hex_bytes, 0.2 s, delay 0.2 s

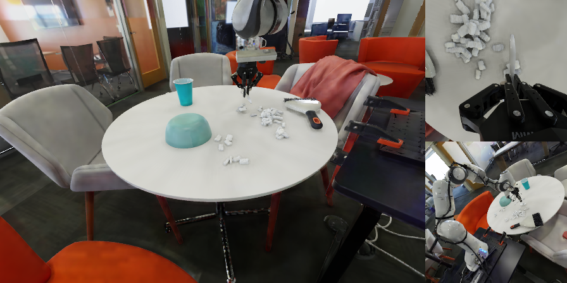R 126 266 778, 0 100 1, -100 0 -7, 9. Camera 347, -3 54 84, 100 6 0

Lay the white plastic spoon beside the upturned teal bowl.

8378E2800800804753FFF
